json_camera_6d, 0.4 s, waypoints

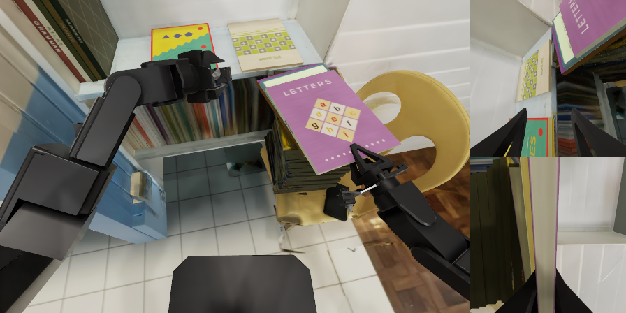R 276 -15 483, -38 -80 46, 0 -49 -87, 12. L -31 -196 495, 65 -37 66, 13 91 39, 50. Base. Camera 445, -1 -50 -87
{"right": {"position": [0.276, -0.015, 0.483], "rotation": [-0.924, 0.333, -0.187, -0.002, -0.494, -0.869], "gripper": 0.012}, "left": {"position": [-0.031, -0.196, 0.495], "rotation": [0.750, 0.165, -0.640, 0.130, 0.913, 0.388], "gripper": 0.050}, "base": [0.000, 0.000, 0.000]}

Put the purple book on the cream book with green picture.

{"right": {"position": [0.280, -0.030, 0.450], "rotation": [-0.930, 0.317, -0.184, -0.058, -0.622, -0.781], "gripper": 0.000}, "left": {"position": [-0.031, -0.196, 0.495], "rotation": [0.752, 0.164, -0.638, 0.130, 0.913, 0.388], "gripper": 0.050}, "base": [0.000, 0.000, 0.001]}
